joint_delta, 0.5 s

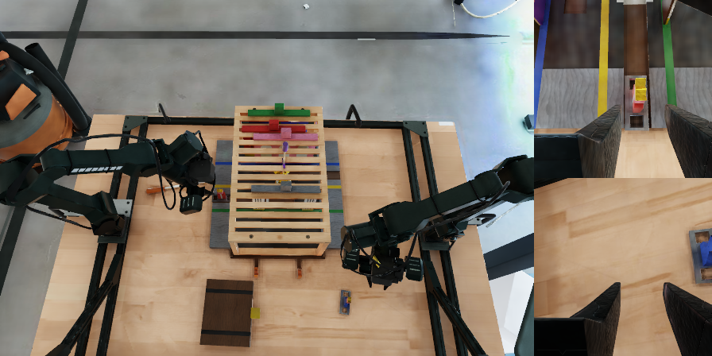R joints 16 79 39 -43 -37 -59, -155 -270 83, -60 -4 -80, 19 96 -19, 30. L joints 29 74 37 -23 14 23, 98 178 95, 0 -55 -84, -100 -1 0, 29. Camera -297 12 1047, 41 1 -91, 2 -100 0

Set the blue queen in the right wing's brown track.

R511594582590544477499 L500500500500500500501
